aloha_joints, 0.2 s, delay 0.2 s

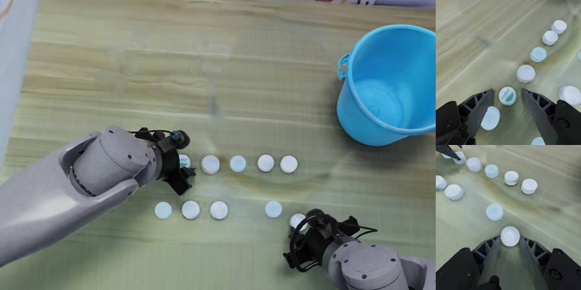R joints -71 -17 6 -130 69 16 -40, 229 -147 15, 44 24 -86, 47 -88 0, 31. L joints 63 -40 -27 -108 -49 52 1, 352 84 21, 28 -35 -89, -78 -62 0, 53. Camera 139 17 862, 28 0 -96, 1 -100 1
[1.097, -0.691, -0.471, -1.892, -0.853, 0.899, 0.026, 0.68, -1.246, -0.305, 0.110, -2.263, 1.198, 0.286, -0.704, 0.39]

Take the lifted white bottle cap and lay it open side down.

[1.135, -0.609, -0.502, -1.964, -0.885, 0.713, -0.030, 0.70, -1.218, -0.238, 0.151, -2.304, 1.309, 0.279, -0.605, 0.00]
